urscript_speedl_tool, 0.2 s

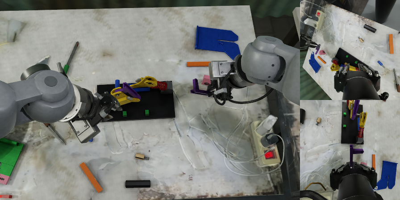R 177 890 359, -23 96 12, -9 -15 98, 9. L -94 816 272, 32 93 20, -78 38 -51, 33. Camera 996, 0 94 35, 100 0 0

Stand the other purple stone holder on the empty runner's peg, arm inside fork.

speedl(in_tool([0.191, -0.071, 0.004, 0.32, 0.68, 0.85]), a=5) # right
rq_move(255) # right
speedl(in_tool([0.043, -0.201, -0.034, 0.32, -0.19, 0.97]), a=5) # left
rq_move(157) # left
